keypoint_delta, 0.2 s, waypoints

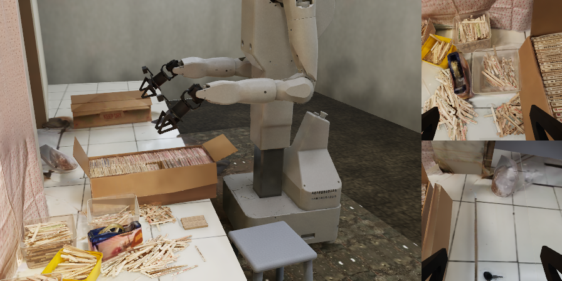R -355 529 2174, -80 60 -10, -24 -15 96, 89. L -206 543 1620, -73 63 -26, -22 14 97, 89. Base. Camera 969, 0 34 94, 100 0 0

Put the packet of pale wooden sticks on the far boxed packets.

R500500500499499504501501495 L500500500500500500500500500 B507497489
